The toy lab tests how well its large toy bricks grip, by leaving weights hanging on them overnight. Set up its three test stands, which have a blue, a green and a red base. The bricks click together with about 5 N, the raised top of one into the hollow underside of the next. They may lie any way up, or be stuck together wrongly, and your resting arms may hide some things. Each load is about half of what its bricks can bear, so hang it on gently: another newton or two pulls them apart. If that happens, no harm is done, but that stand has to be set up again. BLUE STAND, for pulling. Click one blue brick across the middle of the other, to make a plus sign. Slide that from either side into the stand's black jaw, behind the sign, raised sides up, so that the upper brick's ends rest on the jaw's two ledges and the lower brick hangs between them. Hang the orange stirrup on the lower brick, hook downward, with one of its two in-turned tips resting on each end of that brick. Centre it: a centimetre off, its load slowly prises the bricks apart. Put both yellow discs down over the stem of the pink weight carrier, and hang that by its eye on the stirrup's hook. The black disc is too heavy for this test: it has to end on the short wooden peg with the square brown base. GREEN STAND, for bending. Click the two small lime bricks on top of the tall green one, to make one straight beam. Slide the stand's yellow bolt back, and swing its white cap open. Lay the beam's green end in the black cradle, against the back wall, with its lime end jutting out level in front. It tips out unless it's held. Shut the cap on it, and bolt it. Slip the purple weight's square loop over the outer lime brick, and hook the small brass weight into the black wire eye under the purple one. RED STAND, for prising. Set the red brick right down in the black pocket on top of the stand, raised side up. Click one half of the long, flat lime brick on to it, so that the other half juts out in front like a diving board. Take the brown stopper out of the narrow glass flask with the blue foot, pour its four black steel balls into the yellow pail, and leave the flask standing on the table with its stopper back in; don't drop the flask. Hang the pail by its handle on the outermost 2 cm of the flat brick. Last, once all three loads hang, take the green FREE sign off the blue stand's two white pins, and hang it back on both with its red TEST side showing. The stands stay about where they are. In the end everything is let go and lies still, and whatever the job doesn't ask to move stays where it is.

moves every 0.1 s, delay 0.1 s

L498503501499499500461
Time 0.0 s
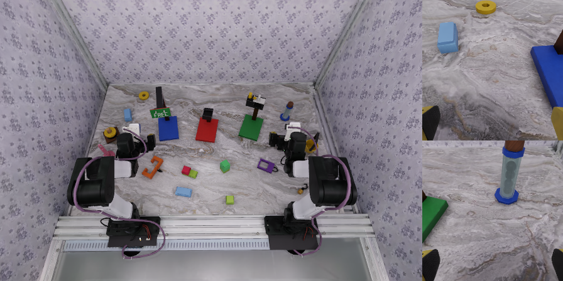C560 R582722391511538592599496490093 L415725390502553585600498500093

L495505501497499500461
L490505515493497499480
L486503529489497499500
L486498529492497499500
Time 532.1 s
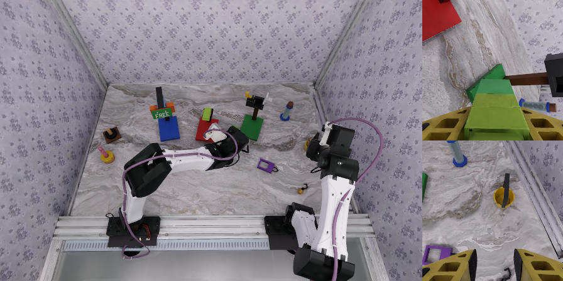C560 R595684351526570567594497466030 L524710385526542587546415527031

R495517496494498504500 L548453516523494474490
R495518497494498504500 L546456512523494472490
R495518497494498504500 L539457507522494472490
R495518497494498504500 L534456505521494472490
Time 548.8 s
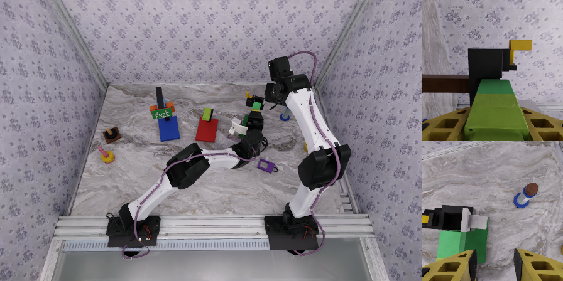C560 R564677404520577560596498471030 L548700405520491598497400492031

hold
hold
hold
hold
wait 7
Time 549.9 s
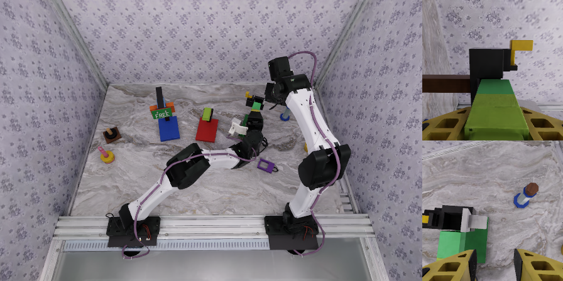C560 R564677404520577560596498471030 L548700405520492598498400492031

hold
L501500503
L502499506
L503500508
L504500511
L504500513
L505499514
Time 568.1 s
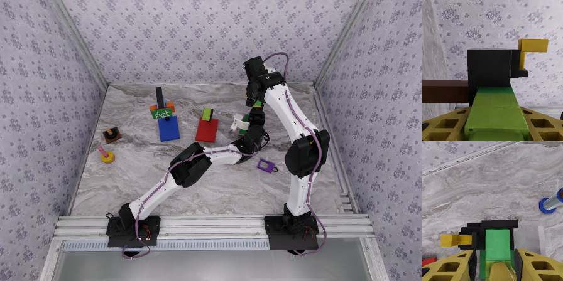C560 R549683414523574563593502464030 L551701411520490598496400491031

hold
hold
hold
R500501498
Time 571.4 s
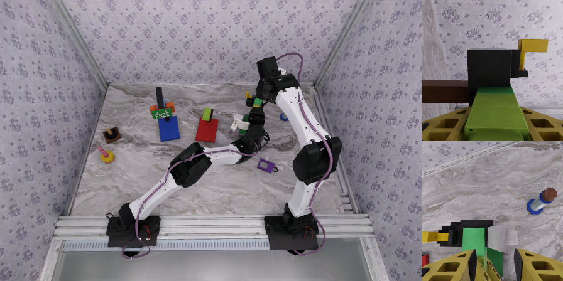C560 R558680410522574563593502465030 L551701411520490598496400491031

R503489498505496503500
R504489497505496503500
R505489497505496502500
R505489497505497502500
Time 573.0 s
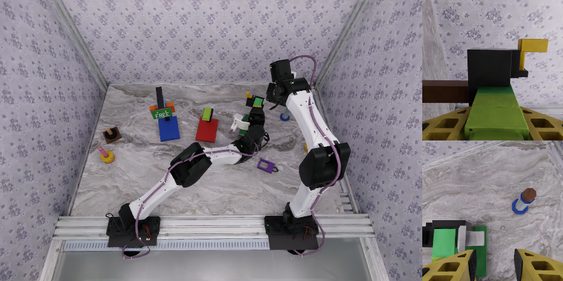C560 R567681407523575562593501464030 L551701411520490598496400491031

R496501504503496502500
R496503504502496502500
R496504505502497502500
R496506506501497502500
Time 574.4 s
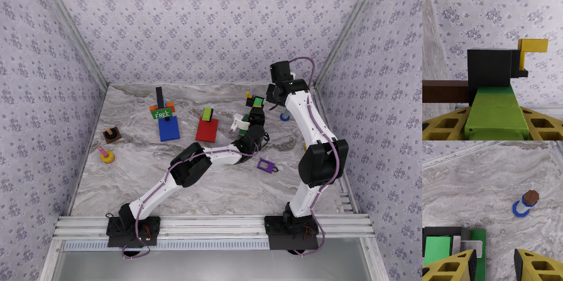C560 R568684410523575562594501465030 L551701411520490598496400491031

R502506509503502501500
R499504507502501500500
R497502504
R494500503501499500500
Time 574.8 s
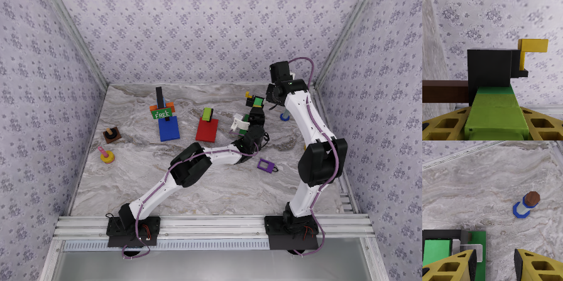C560 R568685411524574562593500464030 L551701411520490598496400491031

R493499502
R491498503
R489497503
R488497504
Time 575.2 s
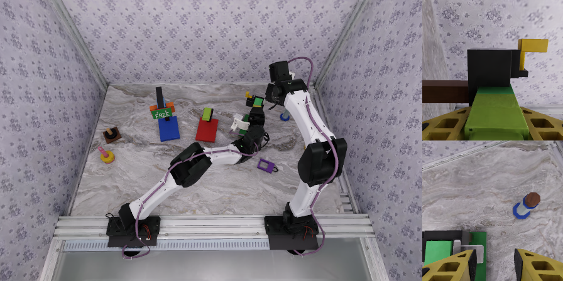C560 R567685411524574563593500464030 L551701411520490598496400491031

R488498503
R489499502
R491500500
R492500500
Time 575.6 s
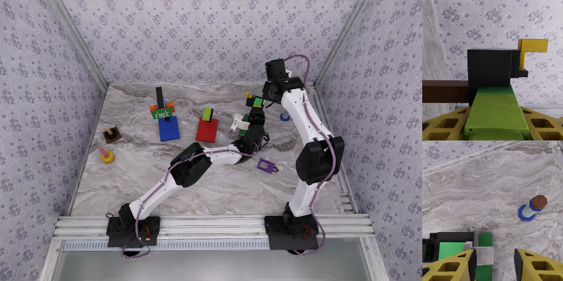C560 R564683413523573564594501465030 L551701411520490598496400491031

R491500501
R490500502
R489500502
R489500501
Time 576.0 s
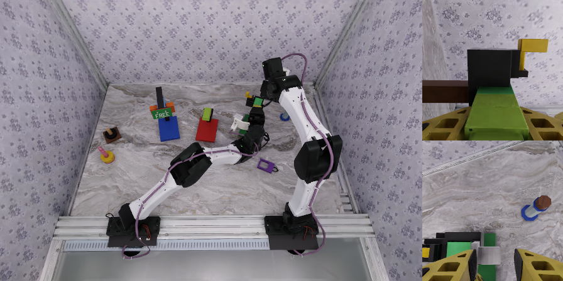C560 R562683414523574564594501465030 L551701411520490598496400491031

R489501501
R489501501
R490502501
R490503502
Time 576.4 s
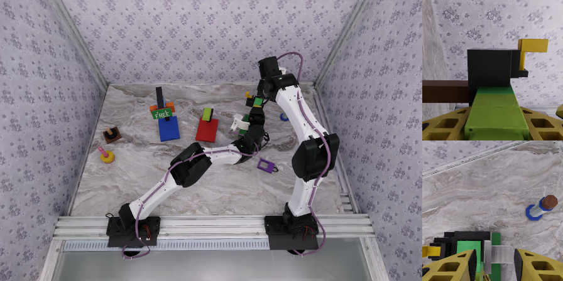C560 R558682415523574564594501465030 L551701411520490598496400491031

R490503502
R490503502
R492503501
R492502502500500501500
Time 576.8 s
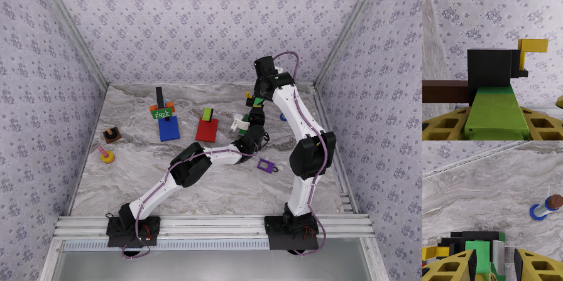C560 R556683415523574563594501465030 L551701411520490598496400491031

R493501504501500501500
R491501505502500501500
R490501506503499501500
R490500508504499502500
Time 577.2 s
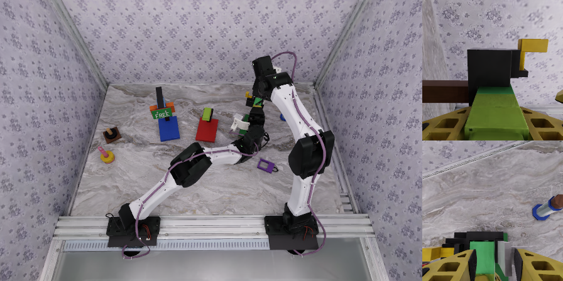C560 R555683416523574564594501465030 L551701411520490598496400491031

R491500509504500502500
R490502510504500502487
R488503510504500502487
R487503510504500502493
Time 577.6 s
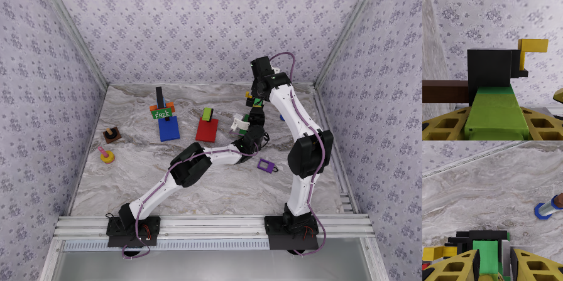C560 R554684416523574563594501465021 L551701411520490598496400491031

R488501510504500502500
R490502509504500501500
R492503509504500501500
R492504508503500501500
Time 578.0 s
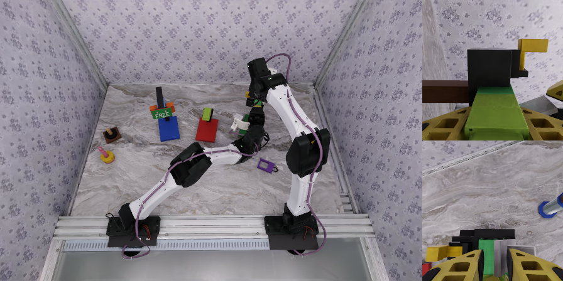C560 R552686417523574563594501465018 L551701411520490598496400491031

R492507507
R492510506
R492510506502499501500
R491512505
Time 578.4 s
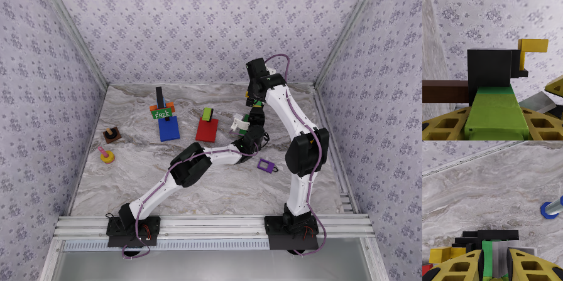C560 R551687417523574564594502465018 L551701411520490598496400491031

R490513506
R489514506
R490514505
R493513504
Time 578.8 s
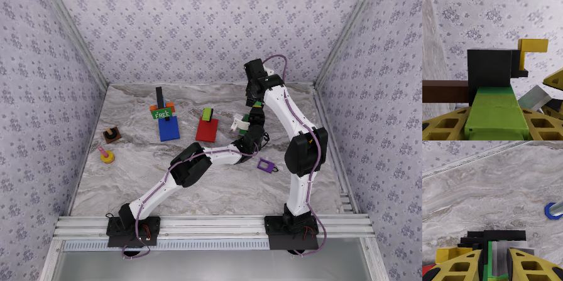C560 R549688418522573564594502465018 L551701411520490598496400491031

R496512504
R500512502499501500500
R503513501498501499500
R505514500497502499500
R507515499496502498500
R508516497495502498500
R508516497495502498500
R508516497495502498500
R508516497495502498500
R508516497495502498500
R508516497495502498500
R508515497496502498500
R507515497496502498500
R507516497495502498500
R508515497495502498500
R504508499498501499490
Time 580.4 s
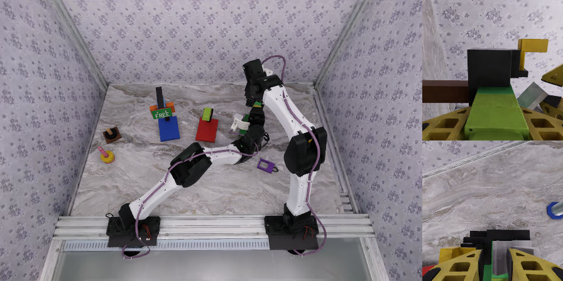C560 R548688418522573564594503465017 L551701411520490598496400491031

R500500500500500500490
hold
hold
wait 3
R498494494500499500520
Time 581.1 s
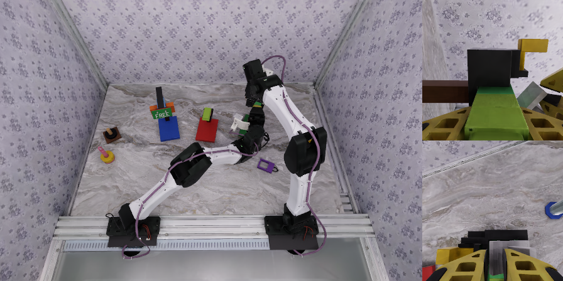C560 R549688418523573564593502464010 L551701411520490598496400491031

R497488487499498500520
R497482485500498500513
R499476483
R498471480
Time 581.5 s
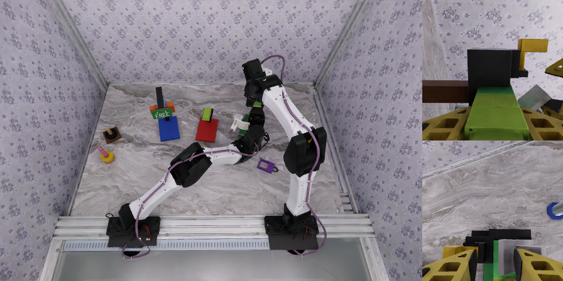C560 R548687417522574564594502465030 L551701411520490598496400491031

R497466480
R497463482503500501500
R495460482505499501500
R495465485505499502500
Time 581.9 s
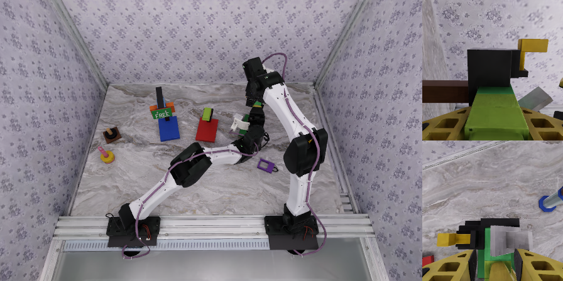C560 R549685414524576561593499464030 L551701411520490598496400491031

R495469487505499502500
R497473493506499502500
R497476497507500502500
R497479499507500502500
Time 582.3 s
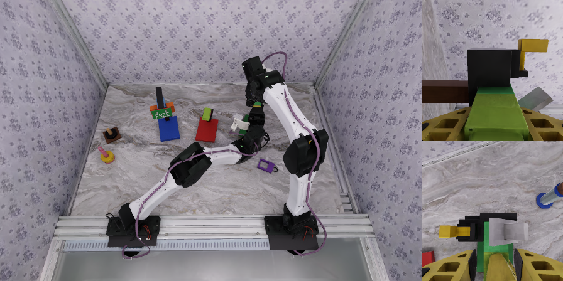C560 R549683412524577559593498464030 L551701411520490598496400491031

R497481501507500502500
R497483503506500502500
R497485505506500502500
R496486505506500502500
R495486505506499502500
R495486505506499502500
R495486505506499502500
R495486505506499502500
R495486505506499502500
R495486505506499502500
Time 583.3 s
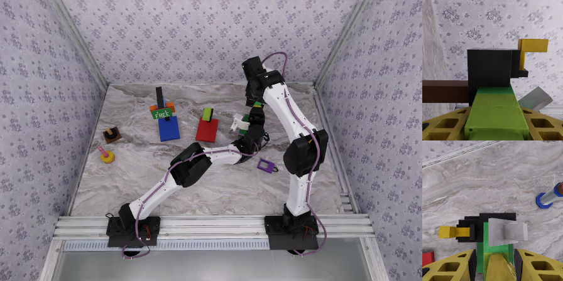C560 R549683413524576560593499464030 L551701411520490598496400491031

R496487504506499502500
R497488503505500501500
R499489501504500501500
R499490499
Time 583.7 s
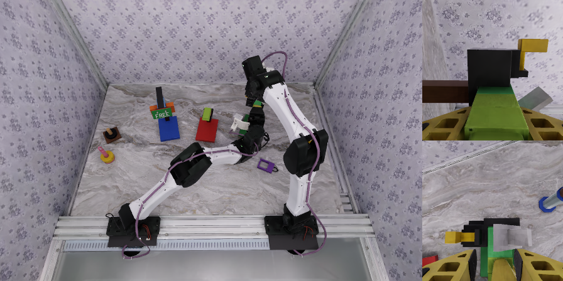C560 R548682414524575562593500464030 L551701411520490598496400491031

R499491499
R499491498
R499491498
R500491498
R500491498
R499491498
R499491498
R499491498
R499491498
R499491498
R500491498
R500491498
R499491498
R500491498
R500491498
R500494496501499501500
R501496495499499501500
R501499493
R501501491497499501500
R500504489495499501500
R501506488494498502500
R501507487494498502500
R503506486494498502500
R506504485494499501500
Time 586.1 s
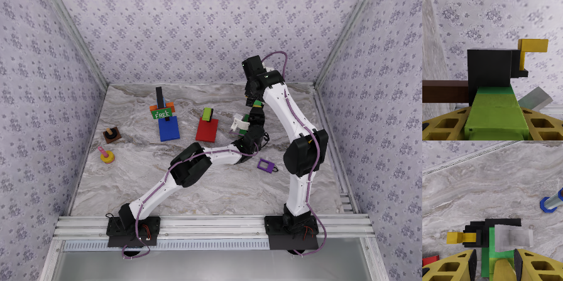C560 R548682414523575562593501464030 L551701411520490598496400491031

R509502484494499501500
R510500483494499501500
R511499481494498501500
R510497480494498501500
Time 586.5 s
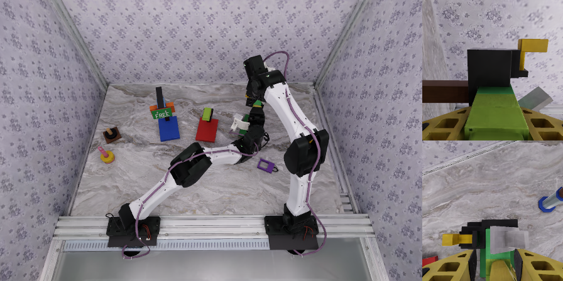C560 R549682414523575561593501463030 L551701411520490598496400491031

R510497480494497501500
R510498480494497500500
R508500481494497500500
R509502481494497500500
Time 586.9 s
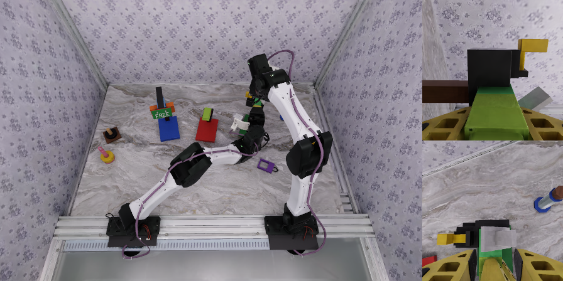C560 R552680413523575562593502463030 L551701411520490598496400491031

R509503481493496500500
R511503481493496499500
R511502482493495499500
R510502481492495499500
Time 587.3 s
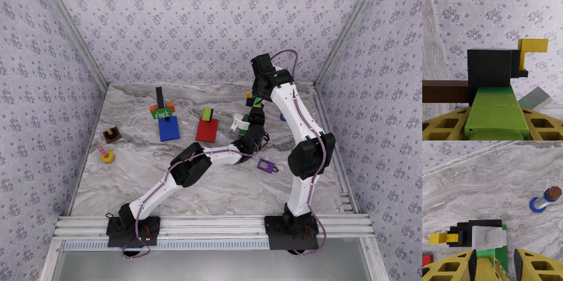C560 R555679412524576561593501463030 L551701411520490598496400491031

R508502485494495500500
R506501488496496501500
R505500491498496501500
R503499492498497502500
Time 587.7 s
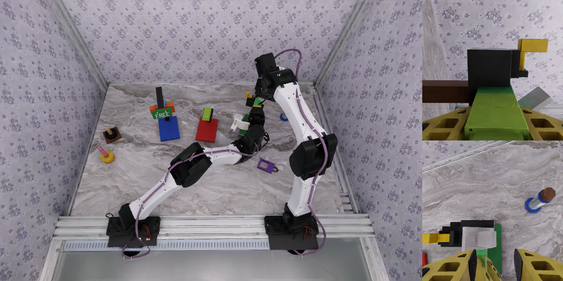C560 R557679411524576560593499464030 L551701411520490598496400491031

R501502494498497502500
R499504496497497502500
R499507496497497501500
R498510497496497501500
